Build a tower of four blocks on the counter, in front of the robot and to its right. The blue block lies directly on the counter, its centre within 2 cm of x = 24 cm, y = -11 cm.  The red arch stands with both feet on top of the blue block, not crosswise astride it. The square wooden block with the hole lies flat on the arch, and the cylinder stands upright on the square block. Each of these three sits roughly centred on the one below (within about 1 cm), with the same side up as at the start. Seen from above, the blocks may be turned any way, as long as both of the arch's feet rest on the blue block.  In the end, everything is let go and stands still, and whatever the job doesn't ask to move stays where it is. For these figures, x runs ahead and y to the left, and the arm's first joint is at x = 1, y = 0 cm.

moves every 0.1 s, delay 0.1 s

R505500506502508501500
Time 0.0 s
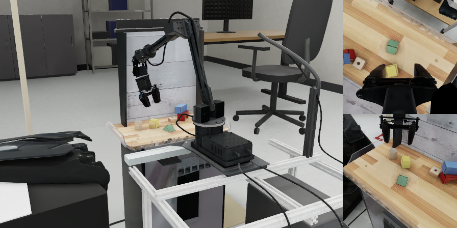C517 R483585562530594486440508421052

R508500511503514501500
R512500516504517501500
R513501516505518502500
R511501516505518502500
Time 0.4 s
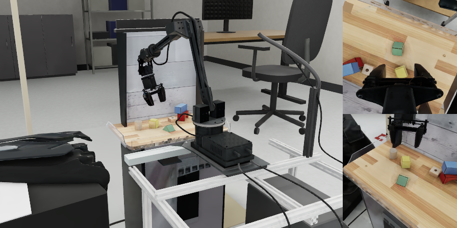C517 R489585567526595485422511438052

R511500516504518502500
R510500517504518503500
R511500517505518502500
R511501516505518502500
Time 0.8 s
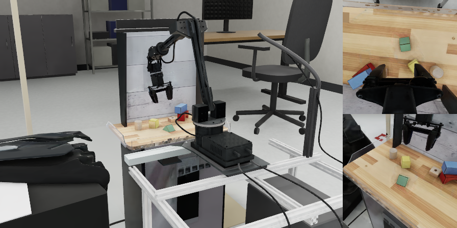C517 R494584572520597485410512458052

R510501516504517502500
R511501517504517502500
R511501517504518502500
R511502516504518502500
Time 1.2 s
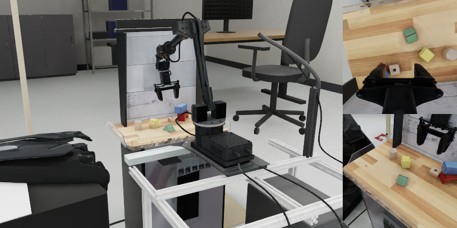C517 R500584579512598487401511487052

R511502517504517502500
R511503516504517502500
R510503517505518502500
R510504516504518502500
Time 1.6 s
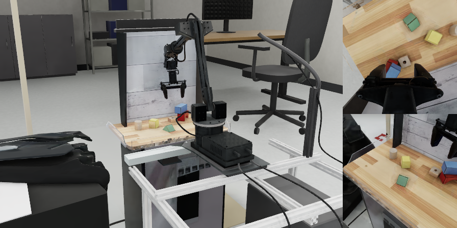C517 R505585585507599491401508513052

R510506516504517502500
R506505510502510501500
R504506508502509501500
R503507509503511501500
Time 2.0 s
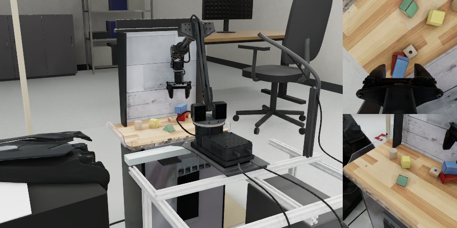C517 R508587589503600495405505531052

R504507509502510501500
R502505506501506501500
R500505504501505500500
R499507503502506500500
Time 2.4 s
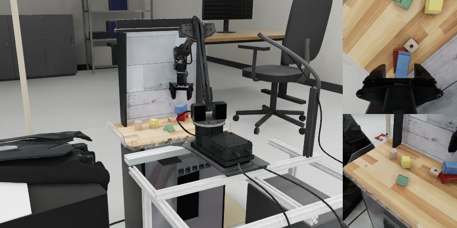C517 R510588591502600497409503541052

R499508503502506501500
R499508503501506501500
R500511501500507501500
R499509499500505500500
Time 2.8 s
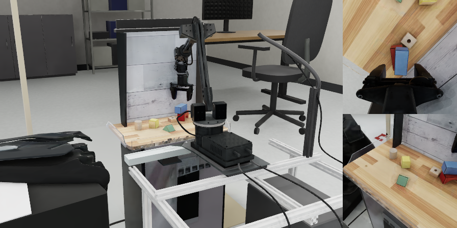C517 R510590593500600500413500549052

R498506498
R498503499
R497503499
R497503499
R498503499
R498503499
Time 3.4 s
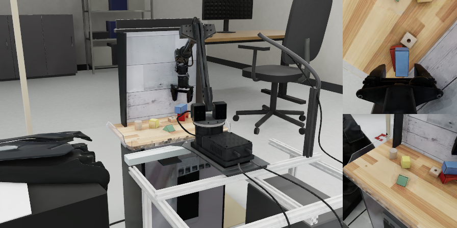C517 R510591593500600500414500550052

R499502499
hold
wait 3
R498506499500499500500
R497512499
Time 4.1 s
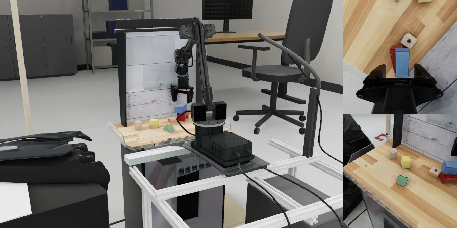C517 R511593593500600500414500550052

R497513499499498500500
R497511498
R497508499
R496508499
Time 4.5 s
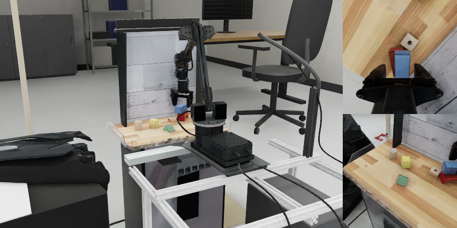C517 R510597593500600500413501550052

R496508499499498500500
R497508498
R497506499
R497503499500498500464
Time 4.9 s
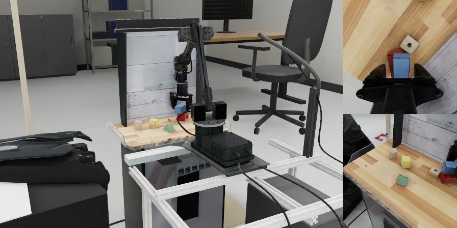C517 R510600593501600499413501549045

R498501499500498500464
R498500499500499500479
R498500500500499500489
R498500500500499500489
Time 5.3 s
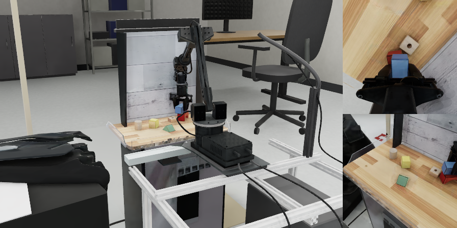C517 R509600593501600499413501549028

R499500499500499500489
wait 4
R499488500
R499475500
R508481487500499500490
R517489478502498501490
R519494477501499500490
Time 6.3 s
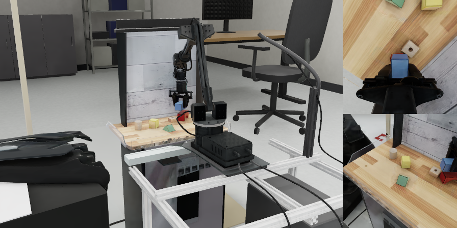C517 R511596585501600497410503544028

R521495477501499500490
R523495475502498500490
R521495478
R521498478502500501490
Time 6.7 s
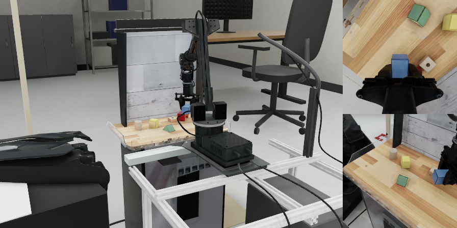C517 R518596574501600497408502540028

R521501477501499501490
R520501479500500500490
R513499489
R509504494
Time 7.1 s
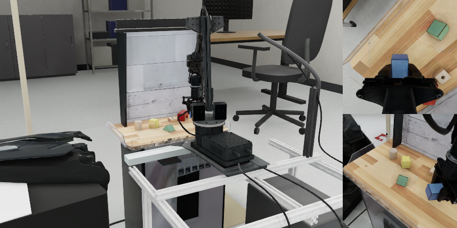C517 R523597567501600496408502538028

R508509495502500500490
R508509494
R507507496
R506506497500500500490
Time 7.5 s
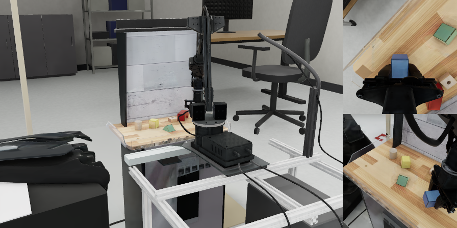C517 R524600565501600499407501536028

R506505497
R506506497
R506506497
R506506498
